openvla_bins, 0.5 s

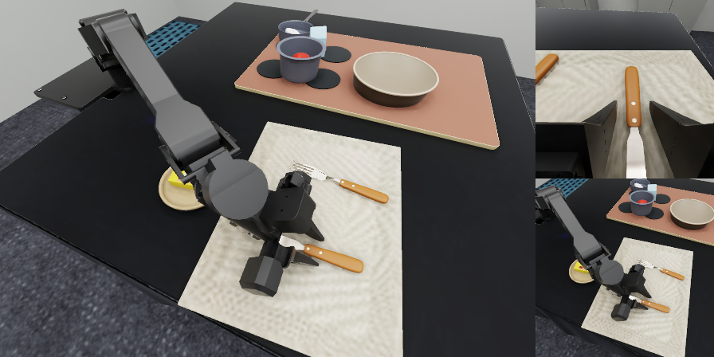R 72 111 357, 79 55 28, -34 77 -54, 38. Camera 374, -2 -58 -81

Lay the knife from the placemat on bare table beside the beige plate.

128 128 127 129 127 128 0
